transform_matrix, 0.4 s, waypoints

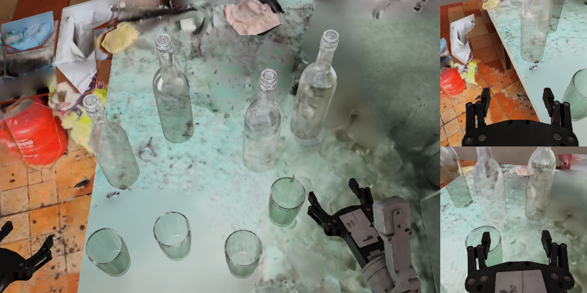R 463 -180 159, 92 34 -19, 34 -94 -3, 70. L 388 337 137, 89 -27 -36, -31 -95 -5, 70. Camera 145 0 862, 50 2 -86, 2 -100 -1
right matrix: 0.185 0.343 0.921 0.463 0.041 -0.939 0.341 -0.180 0.982 -0.026 -0.188 0.159; gripper: 0.070
left matrix: 0.328 -0.305 0.894 0.388 -0.156 -0.951 -0.267 0.337 0.932 -0.052 -0.359 0.137; gripper: 0.070

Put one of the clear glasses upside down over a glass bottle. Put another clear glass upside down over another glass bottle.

right matrix: 0.156 0.435 0.887 0.419 0.073 -0.901 0.429 -0.148 0.985 -0.002 -0.172 0.095
left matrix: 0.190 -0.174 0.966 0.320 -0.043 -0.985 -0.169 0.238 0.981 -0.010 -0.195 0.089
